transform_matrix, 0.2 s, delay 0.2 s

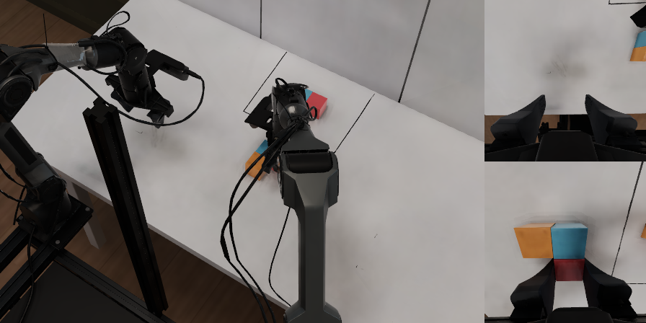R 373 -41 25, -2 -2 -100, 100 -2 -2, 40. L 255 243 135, 7 -1 -100, -2 -100 1, 72. Camera -371 -396 1270, 47 29 -84, 53 -85 0
right matrix: 0.018 1.000 -0.019 0.373 1.000 -0.018 -0.019 -0.041 -0.019 -0.019 -1.000 0.025; gripper: 0.040
left matrix: 0.998 -0.024 0.066 0.255 -0.023 -1.000 -0.015 0.243 0.067 0.013 -0.998 0.135; gripper: 0.072

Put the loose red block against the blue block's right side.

right matrix: 0.011 1.000 -0.018 0.372 1.000 -0.011 -0.018 -0.041 -0.019 -0.017 -1.000 0.023; gripper: 0.072
left matrix: 0.998 -0.024 0.066 0.255 -0.024 -1.000 -0.013 0.243 0.066 0.012 -0.998 0.135
